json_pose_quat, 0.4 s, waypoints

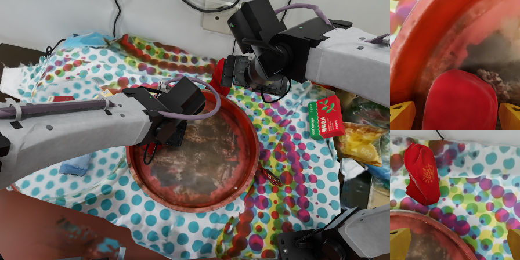R 372 -197 133, 49 -17 -85, -27 -96 3, 86. L 319 32 29, 47 7 -88, -28 -93 -22, 71. Camera 44 3 563, 43 -11 -90, -11 -99 6
{"right": {"position": [0.372, -0.197, 0.133], "rotation": [0.052, 0.954, -0.127, 0.265], "gripper": 0.086}, "left": {"position": [0.319, 0.032, 0.029], "rotation": [0.075, -0.956, 0.167, -0.231], "gripper": 0.071}}

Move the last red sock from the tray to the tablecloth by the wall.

{"right": {"position": [0.319, -0.288, 0.213], "rotation": [0.015, 0.966, -0.035, 0.256], "gripper": 0.089}, "left": {"position": [0.317, 0.029, 0.027], "rotation": [0.065, -0.958, 0.165, -0.224], "gripper": 0.072}}
